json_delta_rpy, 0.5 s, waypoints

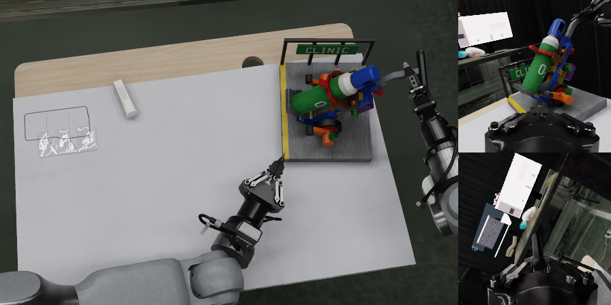R 613 -384 217, 99 9 -13, -8 -43 -90, 14. L 516 -138 96, 80 -56 -22, -60 -77 -19, 0. Camera 107 29 1270, 35 -5 -94, -14 -99 0

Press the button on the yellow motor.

{"right": {"position": {"x": -1.4, "y": -20.3, "z": 1.2}, "rotation": {"roll": 0.1, "pitch": -0.9, "yaw": -0.3}, "grip": 0.09}, "left": {"position": {"x": 0.0, "y": -0.2, "z": 0.3}, "rotation": {"roll": -0.3, "pitch": 0.1, "yaw": 0.2}}}
